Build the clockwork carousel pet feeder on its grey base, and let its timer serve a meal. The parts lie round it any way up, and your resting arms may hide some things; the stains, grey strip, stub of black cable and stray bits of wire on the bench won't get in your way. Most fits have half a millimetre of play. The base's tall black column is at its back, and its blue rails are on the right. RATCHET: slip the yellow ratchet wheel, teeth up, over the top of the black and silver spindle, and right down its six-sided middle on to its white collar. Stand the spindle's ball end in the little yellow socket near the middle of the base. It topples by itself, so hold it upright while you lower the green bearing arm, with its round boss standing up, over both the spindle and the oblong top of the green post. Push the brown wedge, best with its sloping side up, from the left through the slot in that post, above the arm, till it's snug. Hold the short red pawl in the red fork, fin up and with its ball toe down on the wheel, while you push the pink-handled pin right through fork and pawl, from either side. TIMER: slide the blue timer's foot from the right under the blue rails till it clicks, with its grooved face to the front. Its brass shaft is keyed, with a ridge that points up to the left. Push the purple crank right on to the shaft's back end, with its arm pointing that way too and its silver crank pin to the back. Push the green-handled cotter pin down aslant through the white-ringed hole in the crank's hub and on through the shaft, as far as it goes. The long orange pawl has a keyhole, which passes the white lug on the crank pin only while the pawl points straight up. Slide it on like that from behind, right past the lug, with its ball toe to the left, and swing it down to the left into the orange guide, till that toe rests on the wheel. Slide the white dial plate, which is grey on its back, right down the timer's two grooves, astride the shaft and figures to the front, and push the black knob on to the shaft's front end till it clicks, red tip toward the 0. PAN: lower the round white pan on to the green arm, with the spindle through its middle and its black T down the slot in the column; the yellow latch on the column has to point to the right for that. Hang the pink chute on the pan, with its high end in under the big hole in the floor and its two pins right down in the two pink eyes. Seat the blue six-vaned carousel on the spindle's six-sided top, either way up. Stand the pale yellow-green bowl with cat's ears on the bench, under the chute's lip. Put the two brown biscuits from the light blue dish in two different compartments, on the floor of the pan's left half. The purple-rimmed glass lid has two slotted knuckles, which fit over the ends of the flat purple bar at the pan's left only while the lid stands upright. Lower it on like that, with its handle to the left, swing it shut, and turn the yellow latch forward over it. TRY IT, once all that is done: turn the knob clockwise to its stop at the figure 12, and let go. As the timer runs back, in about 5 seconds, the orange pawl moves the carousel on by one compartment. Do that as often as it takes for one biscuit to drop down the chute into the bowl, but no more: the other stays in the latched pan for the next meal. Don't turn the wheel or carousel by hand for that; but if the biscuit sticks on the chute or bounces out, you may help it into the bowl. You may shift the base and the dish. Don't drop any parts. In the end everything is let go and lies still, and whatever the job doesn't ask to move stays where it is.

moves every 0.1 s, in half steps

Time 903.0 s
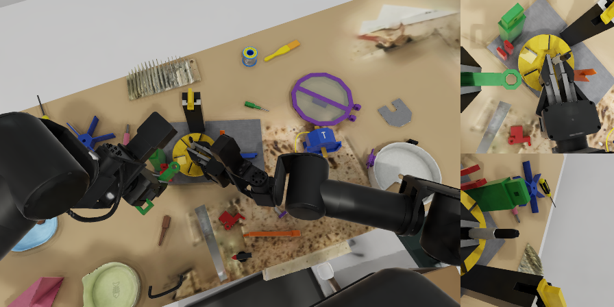C569 R476679323426538556560500580013e599643270 L462660298523595521571498429014e409597228

L483412656501608509490e531346589
L488430645500620515490e549376597
L496466606497620522490e557416591
L502504568495610528490e560454582
L493518529495568524490e542480553
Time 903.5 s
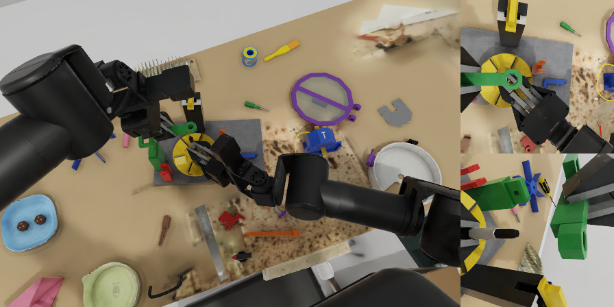C569 R476679323426538556560500580013e599643269 L467652322530595505510502400014e416581243

L489516507497518510490
L493502502
hold
hold
R501508498500502500490 L498514499
R501516498501502503490 L496528499
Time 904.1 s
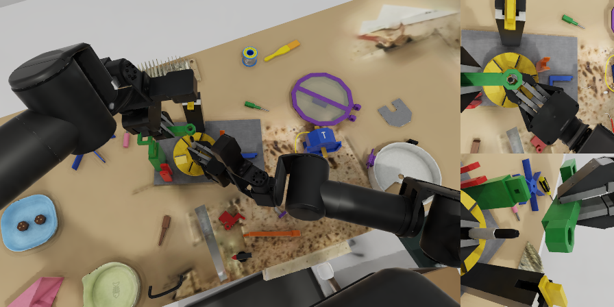C569 R477680324427538557561500579013e599643269 L466655322528596504506503400014e418582245

R499518496 L497540497499500497490
R498518493 L497542497
R497512495 L497540497
R497510495 L499540496499500497490
R497510495 L501526496
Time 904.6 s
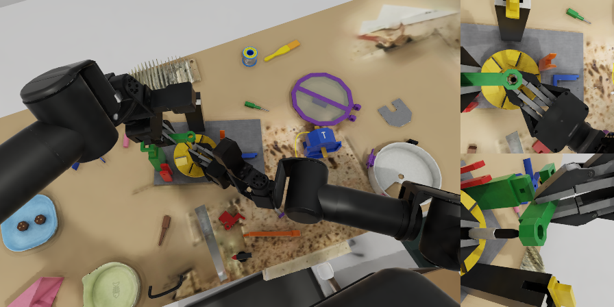C569 R476682323426536557561500579013e598644268 L465663322529595504506502400014e418586245

R499510496 L501512496
R501508498
R501506498
R501506498
R501506498
R501506498
R501506498
R501506498
R503506499
R503506499
R501506498
R501506498
R503500499 L499490502497500501490
R503496499499502497490 L499482502497500503490
R500488500 L497474503498500506490
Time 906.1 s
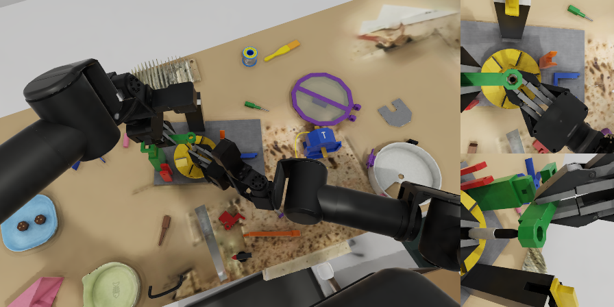C569 R476683323427538557562500579013e598644267 L465662322528596502506500400014e419586245

R500484500 L497474503498500506490
R500488500 L499484502
R499490504 L500494500
R499494502
R499494502
R499494502
R499494502
R499494502
R497494501
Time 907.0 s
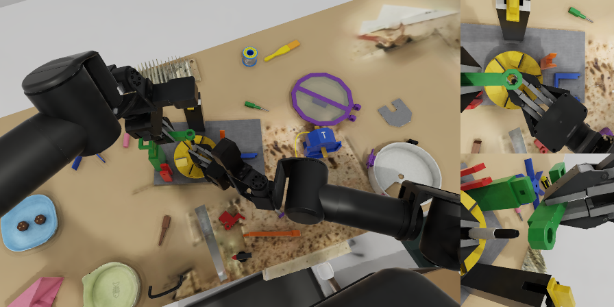C569 R477682323427538557562500579013e598644268 L465660322526596501506500400014e419584246

R497496501
R499496502
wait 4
R497504501 L501514498
R497510501 L501526498498502499490
R498514499 L501522498
R495512496 L499510497
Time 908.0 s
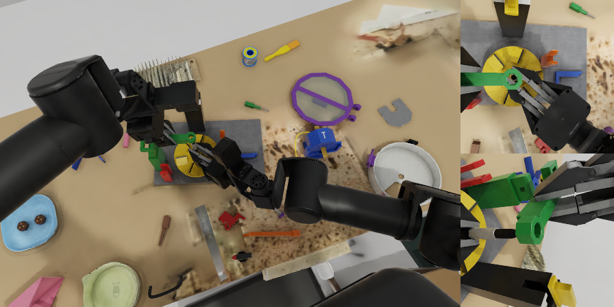C569 R477682324427537557562500579013e598644268 L465663322527596500505499400014e420585246

R497510495
R499508496
R501506498
R501506498
R501508498
R501508498
R501506498
R501506498
R501506498
R501506498
R501506498
R501506498
R501504498
R501504498
R501504498
R501504498
R503500499 L499494502
R503494497 L499488502502500501490
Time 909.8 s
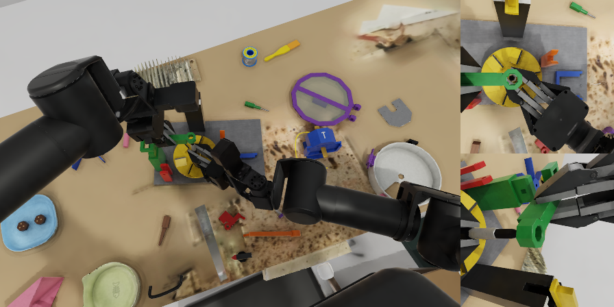C569 R476683323427538557562500579013e598644267 L465663322527596500505499400014e419585246

R503488499500498500490 L499482502
R500484500 L499480504504498501490
R499486502 L497486501
R499490502 L500494500
R499492502
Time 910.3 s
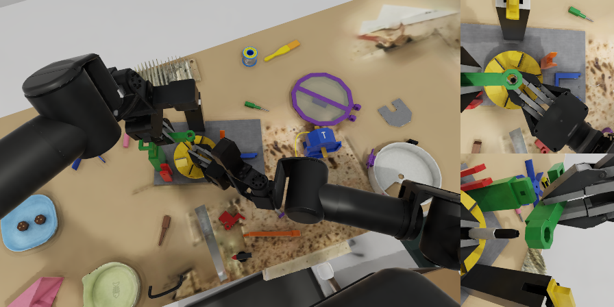C569 R477682323427538556561500579013e598644268 L465660322526597502505501400014e419584246

R499492502
R499492502
R499494502
R499494502
R499494502
R499494502
R499494502
R497494501
R497496501
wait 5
R498502499 L500512500
R497508501 L500524500496500499490
R498512499 L499522497
R499514497 L497512497
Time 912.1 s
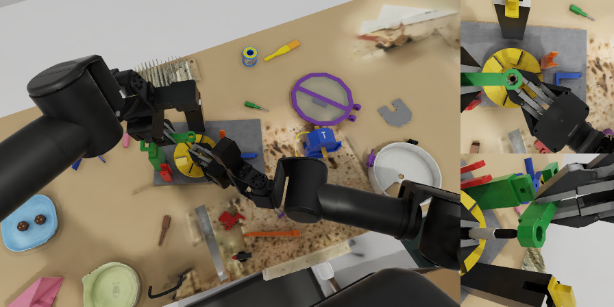C569 R476682323427537557561500579013e598644268 L465662322527596501506500400014e420585246

R499508496 L499504497
R501506496 L499504497
R501506496 L499504497
R501506496
R501506496
R501506496
R501506496
R501504498
R501504498
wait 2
